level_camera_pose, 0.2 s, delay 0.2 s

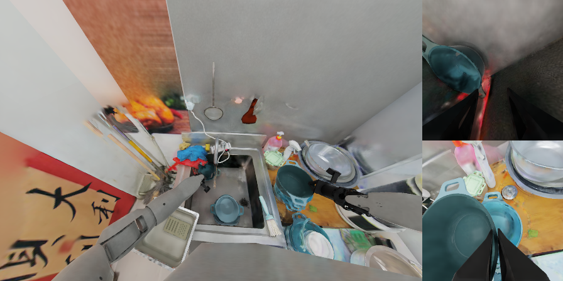R 546 651 211, 4 81 59, 92 20 -33, 9. L -100 952 335, -10 95 30, -70 15 -70, 53. Base. Camera 1092, 0 79 62, 100 0 0
R636663303504581559592520467009 L475738334490595530430515430053 B500500500

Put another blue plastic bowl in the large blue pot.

R644663300505580559590521463000 L475738334490595530430515430054
